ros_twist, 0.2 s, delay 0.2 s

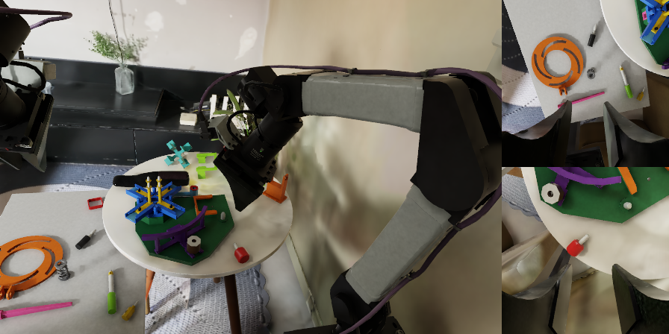R 251 -164 137, 22 42 -88, 87 -49 -2, 43. L 269 192 219, 54 -15 -83, -24 -97 1, 35. Camera -269 -20 560, 80 -24 -55, -21 -97 11

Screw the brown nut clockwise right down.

right_twist: {linear: {x: -0.010, y: 0.058, z: -0.041}, angular: {x: 0.02, y: -0.03, z: 0.43}}
right_gripper: {position: 0.044}
left_twist: {linear: {x: 0.022, y: 0.136, z: 0.035}, angular: {x: 0.03, y: 0.13, z: 0.34}}
left_gripper: {position: 0.034}
